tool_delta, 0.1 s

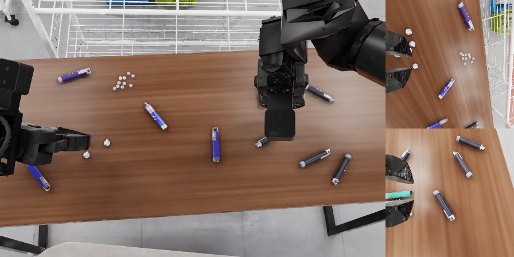R 225 803 344, 27 96 3, -96 27 7, 27. L -172 791 264, 45 82 34, 87 -34 -35, 18. Camera 901, 5 94 34, 100 -5 0

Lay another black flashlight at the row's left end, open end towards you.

R522475505497499507501 L508521502496505518501
